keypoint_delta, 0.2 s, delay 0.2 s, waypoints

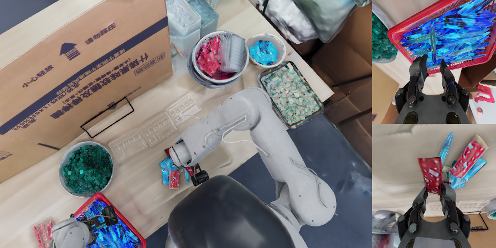R -4 1249 160, 0 100 0, -88 -1 -47, 30. L -351 1161 -116, 0 100 1, 44 1 -90, 28. Camera 1306, 0 97 25, 100 0 0

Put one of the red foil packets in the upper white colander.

R515467544495501487505501515 L500499501502501494499501503
